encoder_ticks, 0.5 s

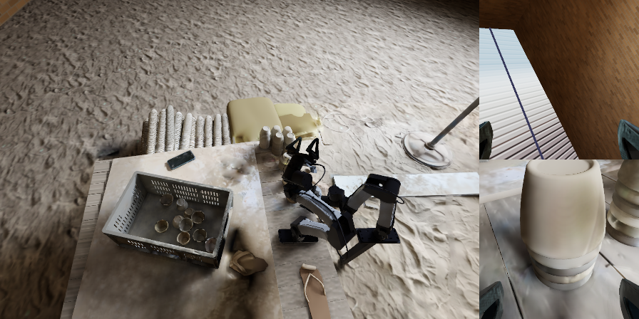R joints 55 112 25 63 -13 -5, 203 149 27, 32 86 -39, 94 -35 -1, 89. L joints 37 53 40 65 58 88, 254 225 466, 77 -48 43, 63 45 -63, 97. Camera -426 542 1255, 59 -2 -81, -2 -100 2
2676,3321,2336,2763,1897,1989,89,2470,2646,2509,2788,2705,3046,97

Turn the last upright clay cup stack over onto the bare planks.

2652,3144,2298,2614,1866,1971,90,2470,2646,2509,2788,2706,3046,98
